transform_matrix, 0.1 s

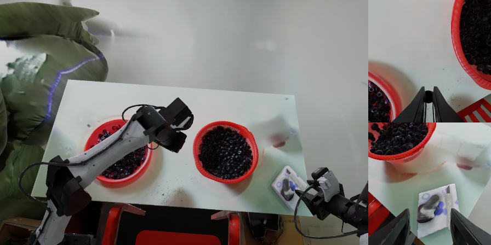R 218 -387 155, 54 44 -72, 63 -78 0, 51. L 348 31 129, 13 -21 -97, -45 -88 13, 12. Camera 58 -12 909, 43 2 -90, 7 -100 1
right matrix: 0.562 0.626 0.541 0.218 0.449 -0.780 0.436 -0.387 0.695 -0.002 -0.719 0.155; gripper: 0.051
left matrix: 0.884 -0.448 0.131 0.348 -0.416 -0.884 -0.214 0.031 0.212 0.135 -0.968 0.129; gripper: 0.012

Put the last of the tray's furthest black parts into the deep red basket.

right matrix: 0.562 0.625 0.541 0.218 0.448 -0.781 0.436 -0.387 0.695 -0.003 -0.719 0.156
left matrix: 0.778 -0.584 0.232 0.346 -0.521 -0.805 -0.283 -0.011 0.352 0.099 -0.931 0.152; gripper: 0.000
